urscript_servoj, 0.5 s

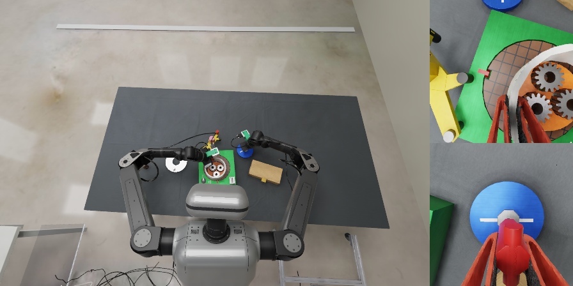R joints 26 149 -85 -22 -77 44, 505 -178 76, 18 6 -98, 41 -91 2, 22. L joints -26 151 -61 28 61 -24, 412 38 125, 18 -46 -87, -93 -37 0, 8. Camera 78 5 1225, 37 1 -93, 3 -100 0
servoj([0.4551, 2.6013, -1.4763, -0.3868, -1.3368, 0.7608]) # right
rq_move(197) # right
servoj([-0.4453, 2.6421, -1.0699, 0.4963, 1.0724, -0.4226]) # left
rq_move(235) # left

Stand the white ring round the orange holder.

rq_move(254) # right
servoj([-0.3936, 2.6629, -1.0922, 0.5636, 1.0686, -0.4230]) # left
rq_move(255) # left
